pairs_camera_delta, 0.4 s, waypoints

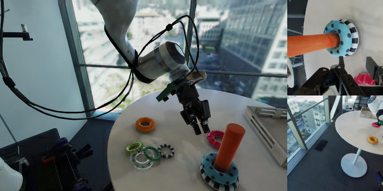R 202 122 495, 27 91 -30, -28 37 89, 42. Camera 432, 0 -88 -47

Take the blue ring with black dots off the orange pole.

position x=-8 y=+8 z=-22 rotation rx=-0.9 ry=+0.3 rz=-2.3 grip=-1
